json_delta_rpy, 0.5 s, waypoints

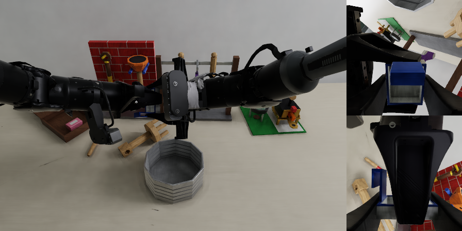R 424 31 159, 38 85 -36, 69 1 73, 54. L 422 34 162, 44 -80 -41, 58 60 -55, 42. Camera 5 -20 452, 78 1 -62, 0 -100 -2

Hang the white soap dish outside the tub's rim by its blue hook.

{"right": {"position": {"x": -1.2, "y": -2.1, "z": 0.6}, "grip": 0.71}, "left": {"position": {"x": 0.1, "y": 0.1, "z": -0.1}, "grip": 0.00}}
